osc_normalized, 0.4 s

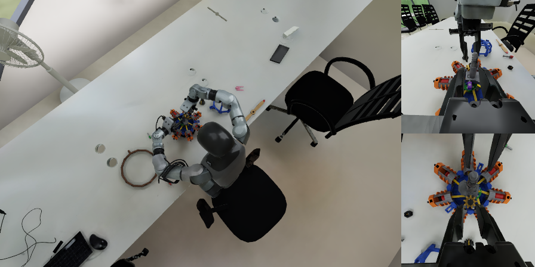R 332 -70 125, -11 48 -87, 97 22 0, 20. L 327 0 148, 6 -96 -27, -100 -6 -1, 24. Camera -76 196 1235, 23 -20 -95, -68 -74 -1

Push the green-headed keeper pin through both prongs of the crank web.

[0.002, -0.017, 0.026, 0.000, 0.000, 0.000, 0.49, -0.003, 0.038, 0.012, -0.002, 0.001, -0.006, 0.41]
